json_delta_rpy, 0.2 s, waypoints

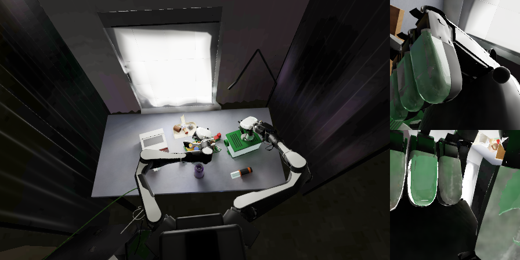R 472 -329 133, -23 62 -75, -96 -27 7, 21, tips 47 95 69, 48 48 71, 23 73 8, 36 71 -7, 49 71 -22. L 438 -49 139, 6 -13 -99, 99 -7 7, 36, tips 27 -104 77, 27 -40 80, 18 -73 13, 35 -70 1, 50 -70 -13. Camera -133 8 1280, 51 -2 -86, -9 -100 -2

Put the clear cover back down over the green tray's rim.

{"right": {"position": {"x": 0.2, "y": 0.0, "z": 0.0}, "rotation": {"roll": 0.0, "pitch": 0.1, "yaw": 0.0}, "grip": 0.00, "little": {"little_x": -0.1, "little_y": 0.0, "little_z": -0.1}}, "left": {"position": {"x": -1.6, "y": 19.0, "z": -4.5}, "rotation": {"roll": -2.5, "pitch": 1.1, "yaw": 2.6}, "grip": 0.46, "middle": {"middle_x": 0.0, "middle_y": 0.0, "middle_z": -0.1}}}
